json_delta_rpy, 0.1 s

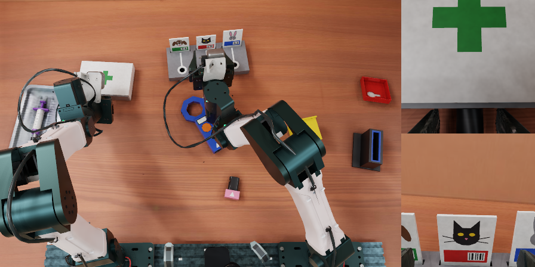R 517 11 87, 99 10 -5, 10 -99 0, 71. L 409 306 26, 64 -4 -77, -6 -100 0, 41. Camera 22 29 897, 32 1 -95, -1 -100 -1

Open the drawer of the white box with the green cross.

{"left": {"grip": 0.39}}
